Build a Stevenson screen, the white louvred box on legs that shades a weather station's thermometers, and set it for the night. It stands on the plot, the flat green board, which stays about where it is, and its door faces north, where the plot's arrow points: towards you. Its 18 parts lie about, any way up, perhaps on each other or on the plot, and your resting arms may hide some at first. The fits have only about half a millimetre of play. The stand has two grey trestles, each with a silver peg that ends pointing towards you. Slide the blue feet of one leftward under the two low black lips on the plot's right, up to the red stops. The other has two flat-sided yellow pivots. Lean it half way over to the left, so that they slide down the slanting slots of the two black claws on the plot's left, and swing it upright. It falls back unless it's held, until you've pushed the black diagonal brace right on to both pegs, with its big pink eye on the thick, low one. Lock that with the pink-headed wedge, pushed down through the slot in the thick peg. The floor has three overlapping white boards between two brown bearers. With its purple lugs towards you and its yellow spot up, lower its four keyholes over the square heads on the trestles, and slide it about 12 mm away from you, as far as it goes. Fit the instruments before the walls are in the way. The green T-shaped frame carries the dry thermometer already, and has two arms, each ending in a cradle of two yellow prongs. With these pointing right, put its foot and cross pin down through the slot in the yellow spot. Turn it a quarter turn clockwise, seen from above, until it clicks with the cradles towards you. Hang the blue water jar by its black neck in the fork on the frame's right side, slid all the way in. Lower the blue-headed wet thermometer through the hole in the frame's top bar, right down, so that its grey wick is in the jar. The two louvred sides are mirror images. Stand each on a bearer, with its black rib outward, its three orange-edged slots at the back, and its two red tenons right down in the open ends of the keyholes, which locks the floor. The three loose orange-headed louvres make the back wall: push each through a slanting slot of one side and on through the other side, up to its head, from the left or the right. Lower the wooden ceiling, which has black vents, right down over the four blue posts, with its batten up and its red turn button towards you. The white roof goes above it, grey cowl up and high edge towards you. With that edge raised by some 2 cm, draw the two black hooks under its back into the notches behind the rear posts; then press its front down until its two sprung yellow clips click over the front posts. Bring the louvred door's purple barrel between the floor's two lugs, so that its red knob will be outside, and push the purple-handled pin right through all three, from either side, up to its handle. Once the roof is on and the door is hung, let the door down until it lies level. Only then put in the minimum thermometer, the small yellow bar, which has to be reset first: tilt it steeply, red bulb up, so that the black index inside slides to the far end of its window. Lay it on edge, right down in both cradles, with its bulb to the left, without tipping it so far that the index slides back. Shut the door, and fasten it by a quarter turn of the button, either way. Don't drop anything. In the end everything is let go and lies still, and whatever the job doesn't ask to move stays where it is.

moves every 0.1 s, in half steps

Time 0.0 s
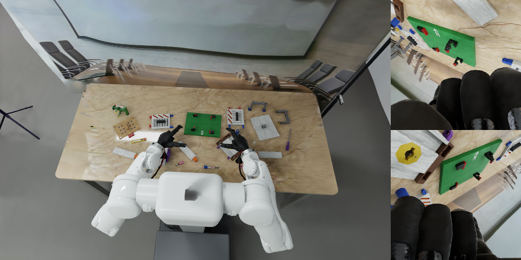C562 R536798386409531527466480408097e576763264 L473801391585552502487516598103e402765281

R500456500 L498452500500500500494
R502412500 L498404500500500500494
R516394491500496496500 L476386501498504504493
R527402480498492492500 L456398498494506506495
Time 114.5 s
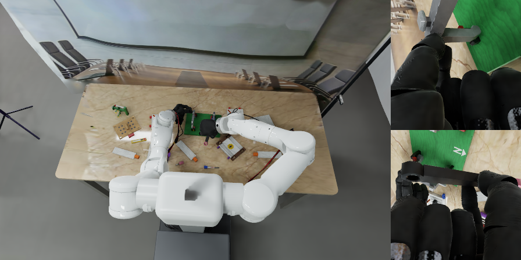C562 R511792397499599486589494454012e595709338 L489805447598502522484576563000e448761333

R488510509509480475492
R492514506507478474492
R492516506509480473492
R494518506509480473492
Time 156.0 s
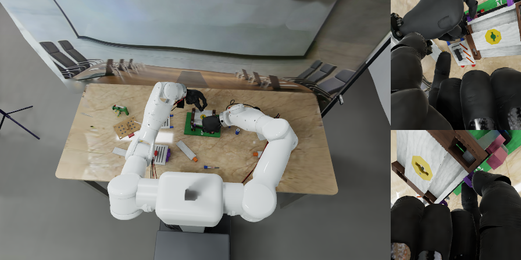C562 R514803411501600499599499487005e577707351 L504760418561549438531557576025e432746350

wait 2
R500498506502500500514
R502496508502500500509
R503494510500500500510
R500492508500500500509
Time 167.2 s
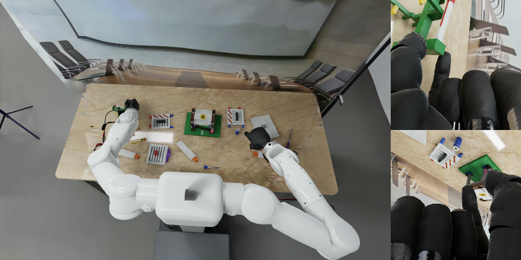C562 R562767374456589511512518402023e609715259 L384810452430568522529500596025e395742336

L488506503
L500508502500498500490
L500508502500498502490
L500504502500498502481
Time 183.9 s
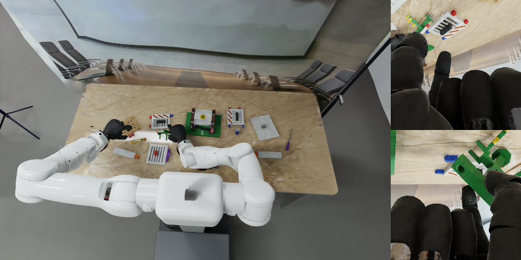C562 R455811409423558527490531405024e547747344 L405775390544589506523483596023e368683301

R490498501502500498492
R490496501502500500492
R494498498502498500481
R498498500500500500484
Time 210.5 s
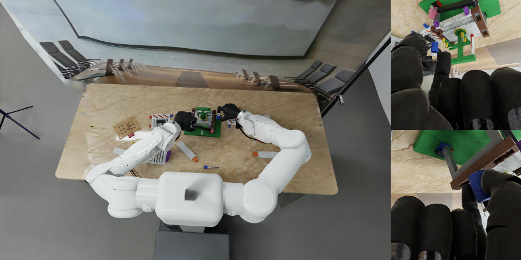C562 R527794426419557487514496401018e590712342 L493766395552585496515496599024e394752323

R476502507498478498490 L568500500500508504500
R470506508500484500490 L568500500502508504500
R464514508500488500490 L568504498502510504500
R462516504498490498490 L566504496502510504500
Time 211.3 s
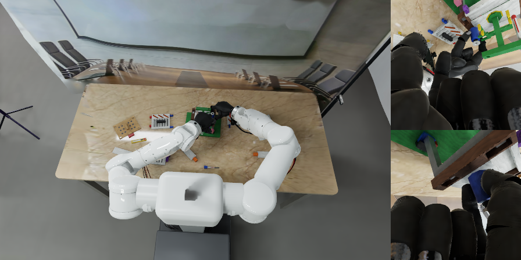C562 R519795428421557476526495403018e583715347 L515768393546589494526493596024e410755334

R500504498 L520506499
R500504498 L518504499502502504500
R500504498 L514506497
R500504498 L514504499502502504500
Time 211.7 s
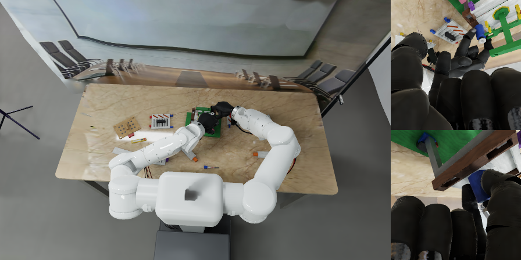C562 R519795428421557476526495403018e583715347 L519769393544590495527492596024e413755336

L514506499
L514504499502502502500
L508504500
hold
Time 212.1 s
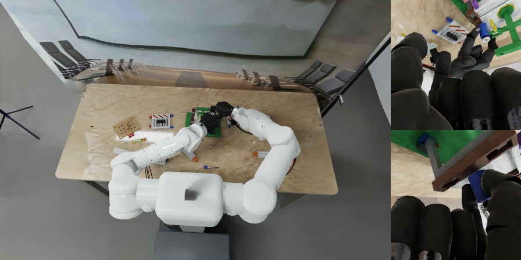C562 R519796428421557476526495404018e583715347 L521770392543590495528492596024e415755337

hold
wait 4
R496500502504502504490
R494502502506502508490
R492502500
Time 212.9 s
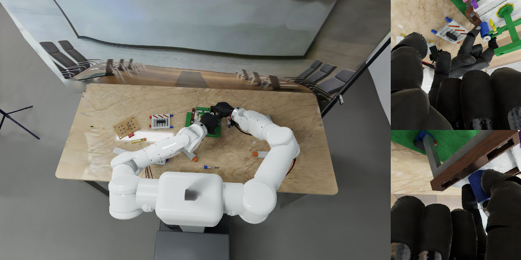C562 R519796428420555478525498403018e582716347 L521770392543590495528492596024e415755337

R490500503
R488498505
R490498503
R492500502
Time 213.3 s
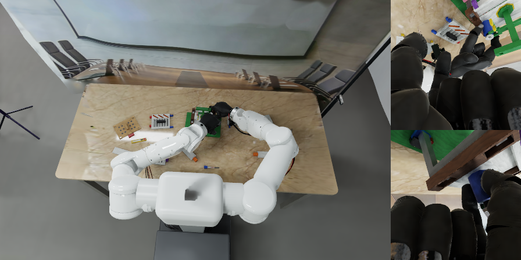C562 R517796428419555478525498403018e582717347 L521770392543590495528492596024e415755337

R490498503
R486498503
R486500503
R488500501
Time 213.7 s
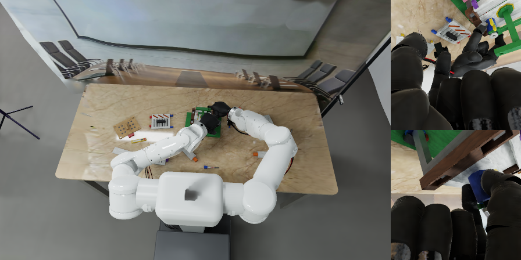C562 R514796429419555478525498403018e581717348 L521770392543590495528492596024e415755337

R490500501
R490498501
R492498500
hold
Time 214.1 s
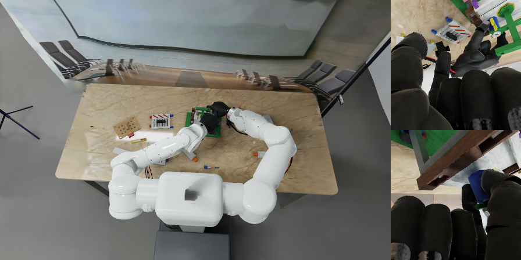C562 R513796429419555478525498403018e580717348 L521770392543590495528492596024e415755337

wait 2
R502502500500500500514
R504502500
R506504502500500500509
R508504502
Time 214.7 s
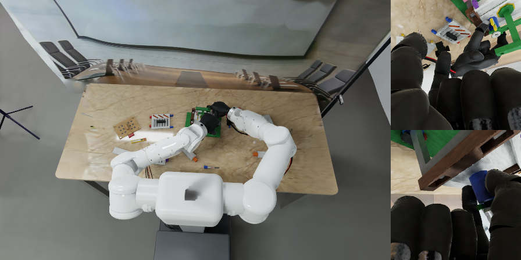C562 R514796429419555478525498403024e580717348 L521770392543590495528492596024e415755337

R506504502
hold
hold
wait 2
R518488503
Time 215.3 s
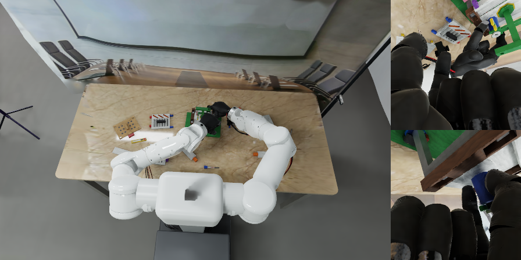C562 R514796429419555478525498403024e580717348 L521770392543590495528492596024e415755337

R534478508
R545470514
R545470514
R529482510
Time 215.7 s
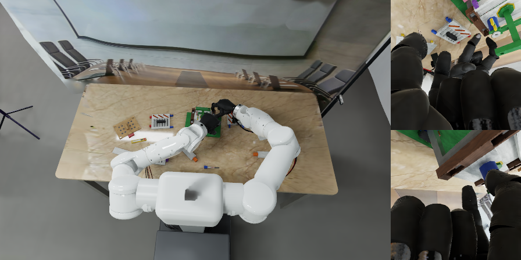C562 R521792431419555478525498403024e583715346 L521770392543590495528492596024e415755337

R512492507
hold
hold
Re513520485
Re525544473
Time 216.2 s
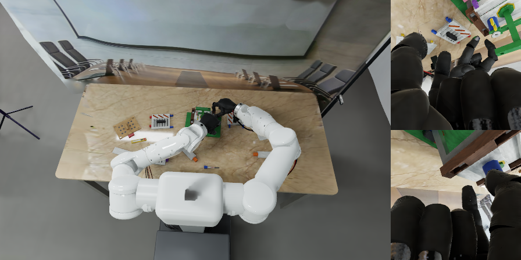C562 R522792431421556477526498404024e584718345 L521770392543590495528492596024e415755337

R502496502e524560465
R500496502e516564463
R500494504e508566466
R500494504e500566466
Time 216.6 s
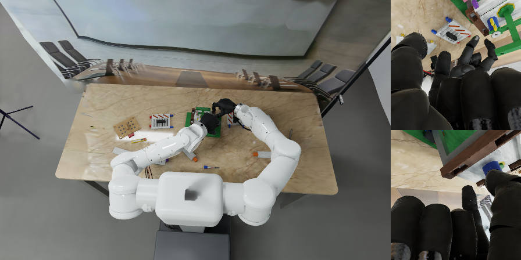C562 R522792431421556477526498404024e587730338 L521770392543590495528492596024e415755337

R502494504e492566468
R500494504e484566469
R496494502e475566473
R498494502e469562474
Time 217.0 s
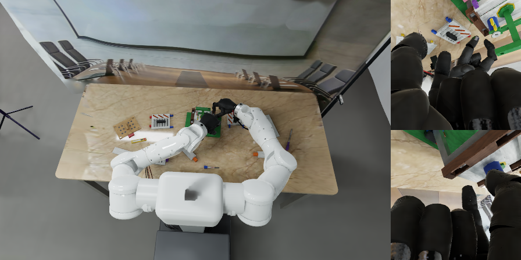C562 R523792431421557477526498403024e583743332 L521770392543590495528492596024e415755337

R500494502e461558478
R500494502e453554481
R500494504e447550485
R500494504e455536490
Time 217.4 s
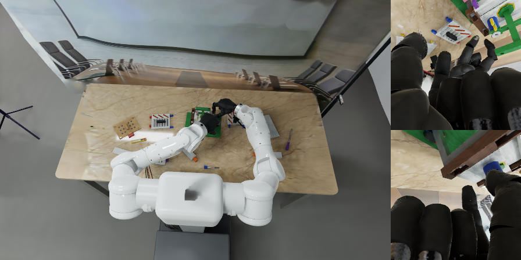C562 R522792431421556477526498403024e575753329 L521770392543590495528492596024e415755337

R502494504
R504498502
hold
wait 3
R507492490502500492500 L470498496
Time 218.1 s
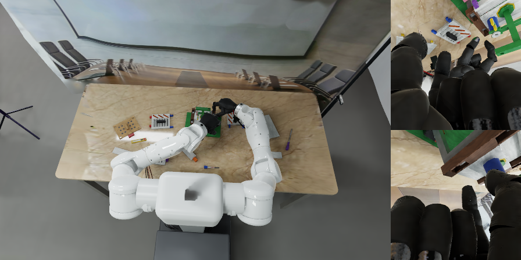C562 R523791431420556478525498403024e573755328 L520770392543590495529492595024e414755336

R515482479507498484500 L440498493
R521476475511496481500 L422500494502498500500
R513484483505498488500 L446500495
R511490477505500488500 L448502493
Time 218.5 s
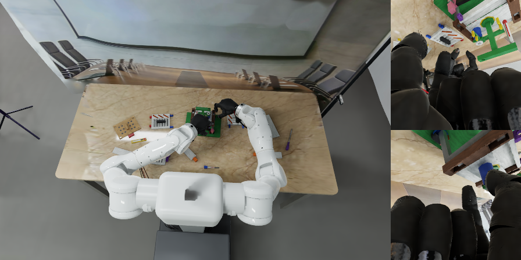C562 R525788427427565480526500404024e578756323 L509769391543590496529491595024e403754331

R512490467507500484500 L435498492502498500500
R516490461507498482500 L421500492
R509492475505498488500 L448502493
R502502472503500490500 L446502495502498500500
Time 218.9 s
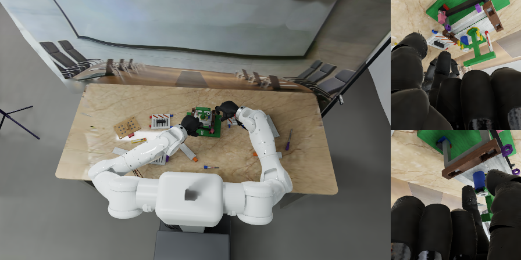C562 R527786421434573483527501404024e583756317 L497769389543590497528489596024e393750324

R502510458503502486500 L435498492
R503514448505502484500 L419502490502496502500
R500508466503502490500 L446500495
R496514460501502490500 L448502493
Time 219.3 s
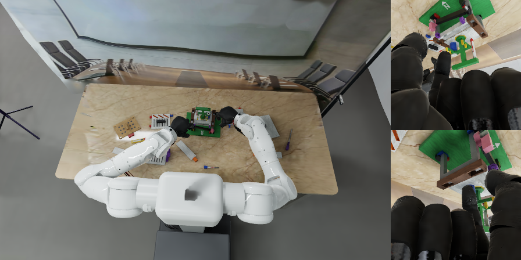C562 R528789413441579486525501403024e586757309 L485769388544590499527488596024e383744317

R497522446503504486500 L435498490
R494530434503504486500 L419500490502496502500
R493518454502502492500 L446502495
R493518454501502490500 L448504493
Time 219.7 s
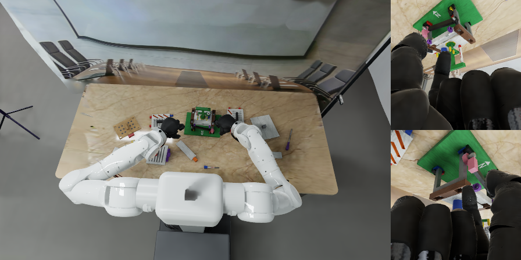C562 R527793403448585490522501402024e589758300 L474768387544590500525487596024e374735309

R495524446503504486500 L437498489
R488532431501502486500 L419502490502498502500
R491522452502500492500 L446504493
R491520452501502490500 L443506491
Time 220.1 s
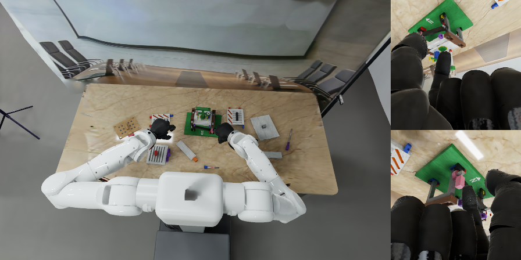C562 R527798393456589493519502402024e591757292 L462768385545589502525486596024e367720302

R495524444503506486500 L435500490502498502500
R486532429501502486500 L419502490502498504500
R491522450500500492500 L447506489
R491520452500502492500 L441508491500498506500
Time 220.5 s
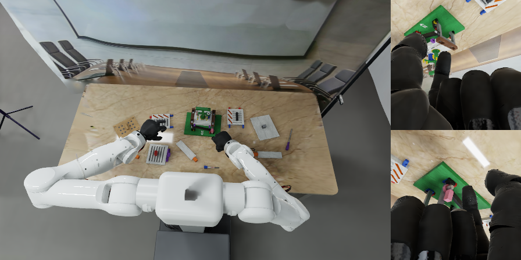C562 R526802383464593496517502401024e593756284 L451767384546589504524484596024e365700300

R495524444503504486500 L435504490
R486532427501504486500 L417508489500498506500
R489522451500502492500 L444506493
R489520455498502492500 L444504493
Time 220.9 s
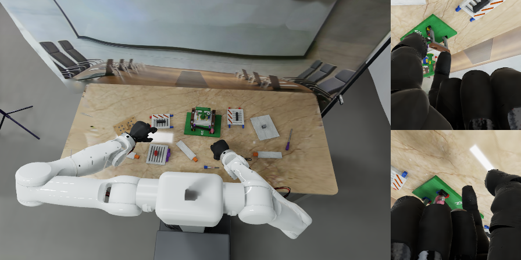C562 R524807373471596498514502401024e593755279 L440767382545589505524483596024e367685299

R495520452501504488500 L435500492500498500500
R485526439499504488500 L417502493
R490518459500502492500 L444502495
R478516455499508490500 L474502499
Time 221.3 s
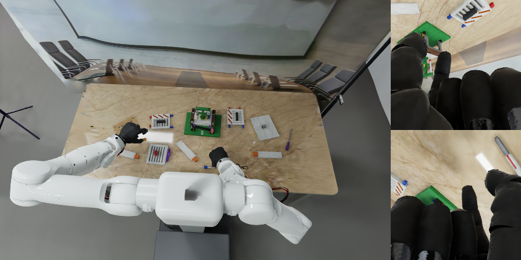C562 R524811364479598500511502401024e592755275 L428767381545589505523483596024e370677297

R473518447501514480500 L496500500
R443516453495516484500
R437506479493518488500
R456498496498510496500
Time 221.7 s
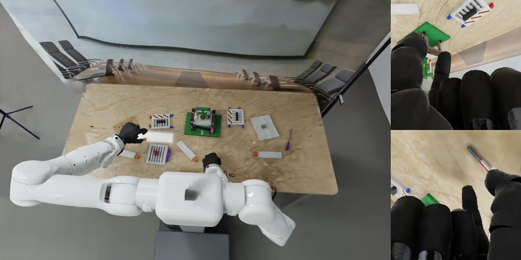C562 R516813357493600500498500400024e579764273 L428767381545589505523483596024e370676297

R464500504
R468506506
R464504506
R472504504
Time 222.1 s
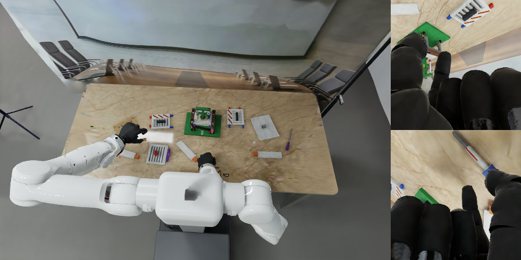C562 R509814358493600501497500400024e573768275 L428767381545589505523483596024e370676297

R478504503500502500500
R482504503
R482502503
R484500505
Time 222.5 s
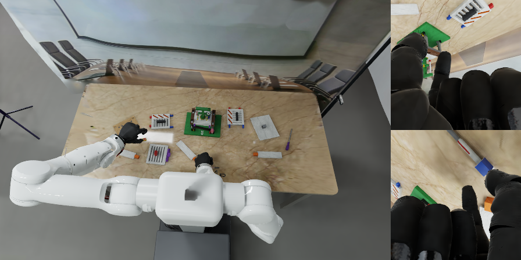C562 R506814358493600500496500400024e570769275 L427767381545589505523483596024e370676297

R484500505
R486502503
R492502502
R496500502
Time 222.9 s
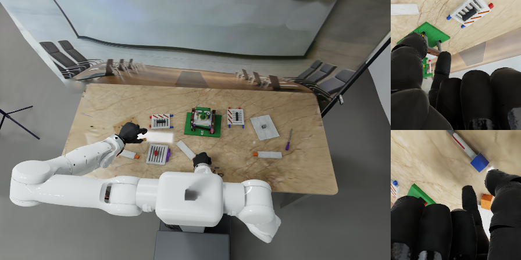C562 R504815359493600500496500400024e568770276 L427767381545589505523483596024e370676297

hold
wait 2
R508524504
R518550507500500498500
R524550505
